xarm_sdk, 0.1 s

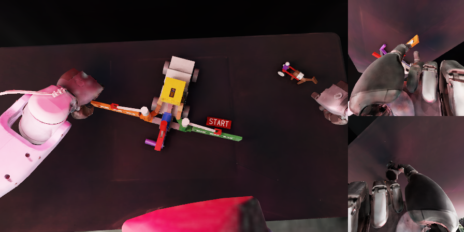R 403 -459 38, 8 -27 -96, -98 -22 -2, 14, tips -48 -78 196, -45 -100 196, -28 -75 101, -8 -76 93, 11 -84 84. L 472 221 140, 1 12 -99, 94 -33 -3, 17, tips -45 82 193, -44 106 191, -28 79 97, -7 80 91, 12 87 82. Camera 240 24 946, 20 -2 -98, -11 -99 0
right.set_servo_cartesian([402.9, -458.6, 38.3, -178.8, -16.5, -77.8])
right.set_gripper_position(125)
right.move_thumb(-47.8, -77.6, 196.0)
right.move_index(-45.2, -99.7, 196.4)
right.move_middle(-28.2, -74.6, 100.9)
right.move_ring(-8.3, -75.7, 92.6)
right.move_little(11.3, -83.9, 83.7)
left.set_servo_cartesian([471.7, 221.3, 139.6, -178.1, -6.8, 70.3])
left.set_gripper_position(143)
left.move_thumb(-45.3, 82.3, 192.9)
left.move_index(-43.9, 106.1, 191.3)
left.move_middle(-27.6, 78.8, 96.6)
left.move_ring(-6.9, 80.2, 90.7)
left.move_little(12.4, 86.7, 82.2)

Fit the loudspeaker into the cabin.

right.set_servo_cartesian([401.8, -455.4, 48.5, -178.1, -15.8, -78.1])
right.set_gripper_position(0)
left.set_servo_cartesian([468.8, 220.4, 142.8, -176.5, -5.1, 70.1])
left.set_gripper_position(160)
left.move_thumb(-45.0, 83.1, 192.6)
left.move_index(-43.8, 105.9, 191.2)
left.move_middle(-27.8, 78.9, 96.4)
left.move_ring(-6.9, 80.1, 90.8)
